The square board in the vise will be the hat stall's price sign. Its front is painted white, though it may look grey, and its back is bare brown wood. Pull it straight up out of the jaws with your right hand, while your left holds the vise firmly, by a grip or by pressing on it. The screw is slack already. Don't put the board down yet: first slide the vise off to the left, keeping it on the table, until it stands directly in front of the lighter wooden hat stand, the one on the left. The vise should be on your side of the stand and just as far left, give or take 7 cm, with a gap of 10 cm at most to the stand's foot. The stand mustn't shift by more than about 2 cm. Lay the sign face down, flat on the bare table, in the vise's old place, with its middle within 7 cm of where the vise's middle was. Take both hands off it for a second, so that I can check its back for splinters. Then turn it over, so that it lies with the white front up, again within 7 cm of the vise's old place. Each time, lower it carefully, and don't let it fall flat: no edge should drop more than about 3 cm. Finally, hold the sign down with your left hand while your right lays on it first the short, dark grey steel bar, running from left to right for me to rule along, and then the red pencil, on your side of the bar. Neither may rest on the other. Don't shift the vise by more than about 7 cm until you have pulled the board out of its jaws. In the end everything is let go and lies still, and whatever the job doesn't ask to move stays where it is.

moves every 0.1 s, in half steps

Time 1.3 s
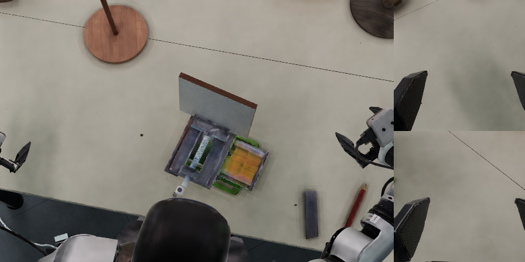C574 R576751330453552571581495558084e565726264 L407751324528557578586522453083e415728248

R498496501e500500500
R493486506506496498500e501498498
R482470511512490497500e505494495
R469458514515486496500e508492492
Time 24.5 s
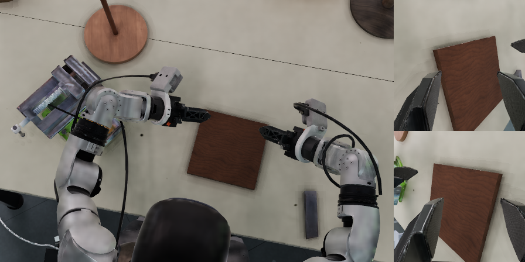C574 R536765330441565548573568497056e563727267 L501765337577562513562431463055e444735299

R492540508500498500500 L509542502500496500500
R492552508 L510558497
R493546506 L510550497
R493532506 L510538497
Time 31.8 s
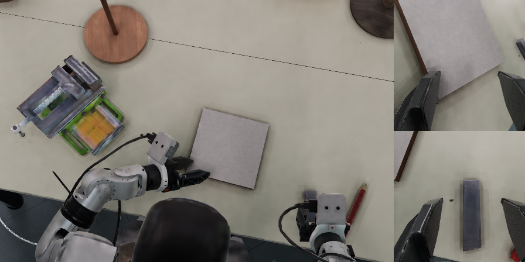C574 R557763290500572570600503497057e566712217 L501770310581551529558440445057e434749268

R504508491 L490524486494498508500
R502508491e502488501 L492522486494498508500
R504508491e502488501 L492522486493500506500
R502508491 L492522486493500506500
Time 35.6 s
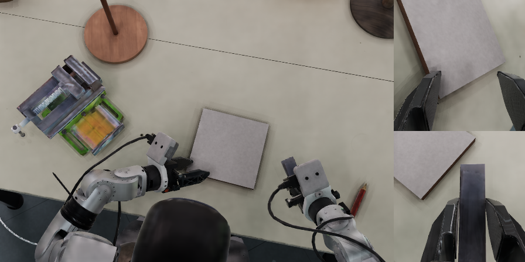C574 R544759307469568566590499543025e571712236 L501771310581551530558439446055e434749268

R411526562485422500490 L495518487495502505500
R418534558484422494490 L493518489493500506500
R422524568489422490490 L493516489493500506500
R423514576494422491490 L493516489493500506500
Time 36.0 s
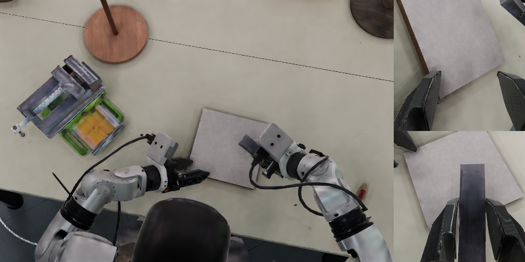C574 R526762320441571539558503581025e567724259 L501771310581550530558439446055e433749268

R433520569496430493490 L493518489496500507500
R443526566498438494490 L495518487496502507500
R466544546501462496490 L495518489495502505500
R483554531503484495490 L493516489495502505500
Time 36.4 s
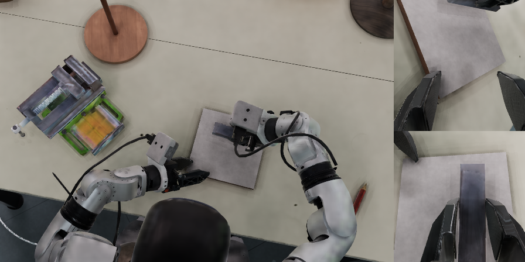C574 R516769329433572517529505595025e556726276 L501771310581550530558439446055e433749268

R498540517503496497490 L493516489495500505500
R495520512 L493516489495500505500
R497500511506498500490 L493516489495500505500
R496498509 L493516489495502505500
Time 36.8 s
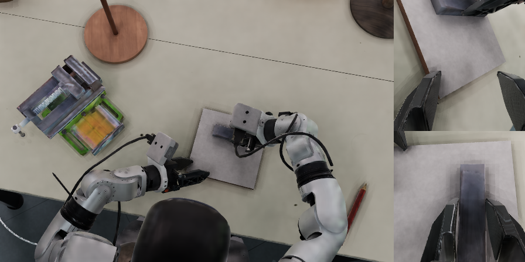C574 R516773329432572516527504596025e553729277 L501771310581550530558439446055e433749267

R496498507504500499518 L493518489495502505500
R496498507502500499518 L493518489493502506500
R495496505502500499515 L493516489493500506500
R491490506 L493518489494500508500
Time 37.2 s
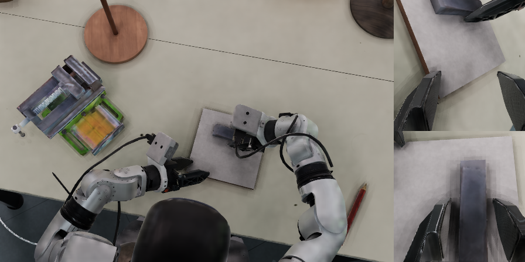C574 R516774329433572517528504596041e553729277 L501771310581550530558439446055e433749268

R492490508 L493518489496500507500
R491490506 L493518489496500507500
R493492506 L493516489495500505500
R495492505 L493516489495500505500
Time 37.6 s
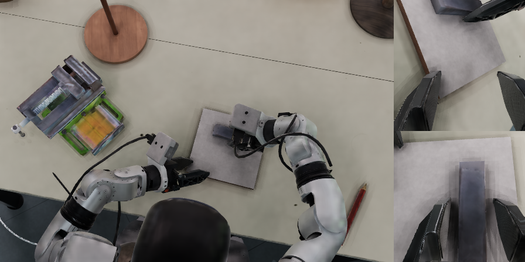C574 R516774330433573517528503596042e553729277 L501771310581551530558439446055e433749268

R495492505 L493518489495500505500
R497494503 L493516489495502505500
R499496502 L493516489495502505500
L493516489495500505500
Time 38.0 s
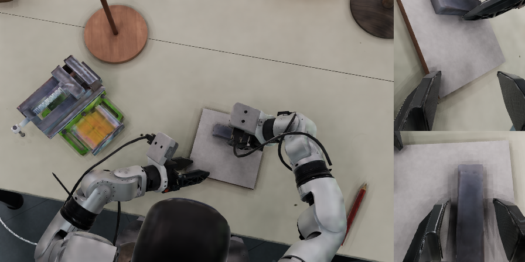C574 R515773330433573517528503596042e553729278 L501771310581550530558439446055e433749267

L493518489495500505500
L493518489495500505500
L493516489496502507500
L493516489494500508500
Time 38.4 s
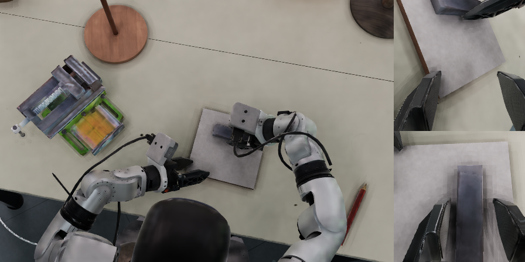C574 R515773330433572518528503596042e553728278 L501771310581550530558439446055e433749267

L493516489494500508500
L493518489495500505500
L493518489495502505500
L495516489495502505500
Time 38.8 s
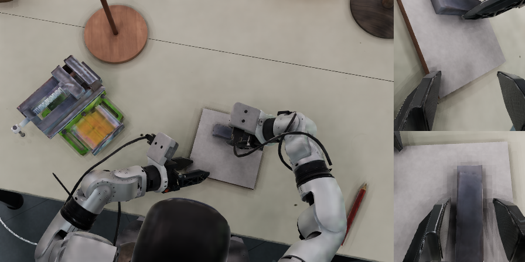C574 R515773330433572518528503596042e553728278 L501771310581550531558439446055e433749267

L493518489493502506500
L493516489493502506500
R502486499 L493518489495502505500
R506474498 L493518489495500505500
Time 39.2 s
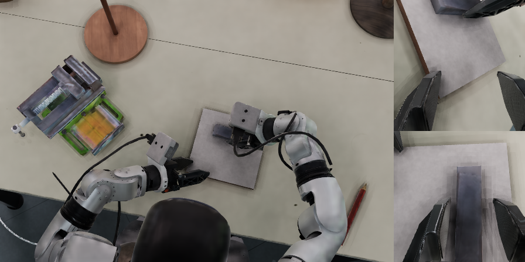C574 R515772331433572518528502596042e554728277 L501771310581550530558439446055e433749268

R522454488500506500500 L493518489495500505500
R536440480500514500500 L493516489495500505500
R560456460501542502500 L493516489496500507500
R576484441499568504500 L493516489496500507500
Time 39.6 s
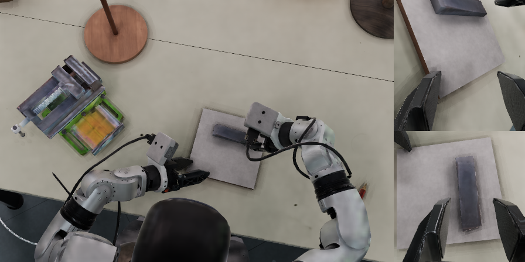C574 R525765326438573529545502589042e562724269 L501771310581550530558439446055e433749268

R588498432501582504500 L493516489493500506500
R585490437505582503500 L493518489493502506500
R592488439509584502500 L493518489493502506500
R597486442509586502500 L495518489493502506500
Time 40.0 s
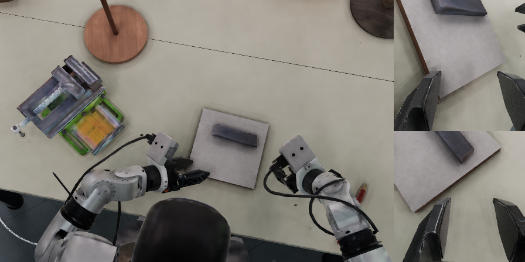C574 R543768313461573556584503554042e570723245 L501771310581551530558440446055e433749268

R601484443508586500500 L495518489495500505500
R604480448512586499500e499448407 L495516489495500505500
R608482447512586497500e492450420 L493516489495500505500
R609482449512588499500 L493516489493500506500
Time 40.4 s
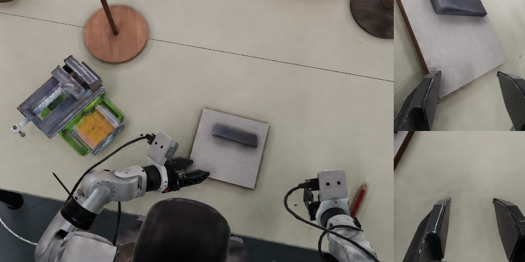C574 R562768300496573568600502503042e570716228 L501771310581551530558440446055e433749268

R606484448512586499500 L493518489493502506500
R608486447509582496500 L493518489493502506500
R584490456505562495500 L493518487495502505500
R559494466501544498500 L493518489495500505500
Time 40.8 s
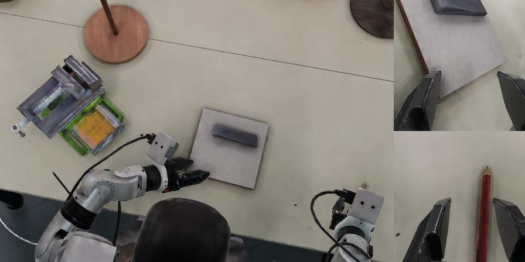C574 R578766292528569567591503459042e566717219 L501771310581551530558440446055e433749268

R531500477499522498500 L495518489495500505500
R516504483498508499500 L493518489493500506500
R509506485495502497500 L493516489495500505500
R507508486495502497500 L493516489493500506500
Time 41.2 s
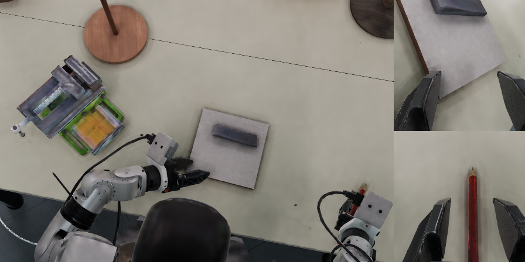C574 R580766291532568566588503453042e566717218 L501771310581550530558439446055e433749268

R505506488 L493518489493500506500
R503506489 L493518489493500506500
R502506491 L493518487495502505500
R501502496 L495518487495502505500
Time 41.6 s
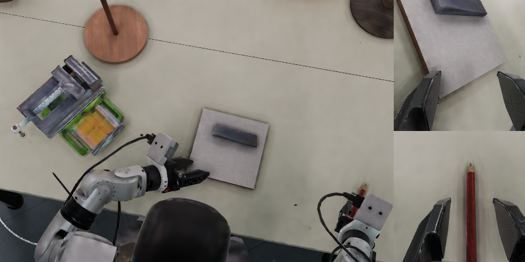C574 R581766290533569564588503452042e565717218 L501771310581550530558439446055e433749268

L495518489495502505500
L493518489493500506500
L493516489493500506500
L493516489493500506500
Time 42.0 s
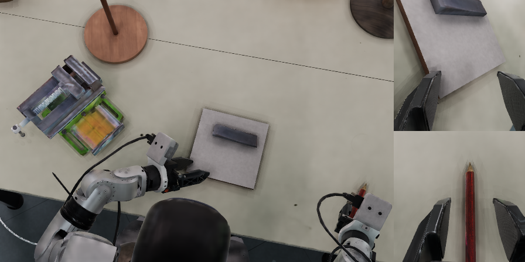C574 R581767290533569564588502453042e565717218 L501771310581550530558439446055e433749268

R500516500 L493518489494500508500
R502532499 L493518489496502507500
R502550499 L493518489495502505500
R499562496 L495518489495502505500
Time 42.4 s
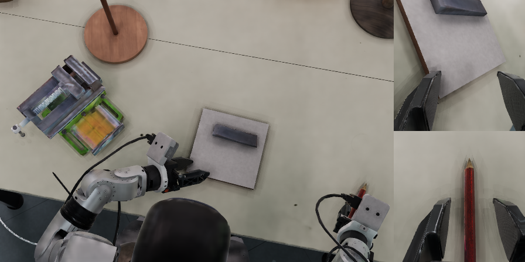C574 R581771290534569564588501452042e565720218 L501771310581551530558440446055e433749268

R499550496 L493516489495500505500
R498534494 L493518489493500506500
R497516497498500501460 L493516489495500505500
R498506501500500500460 L493518489493500506500
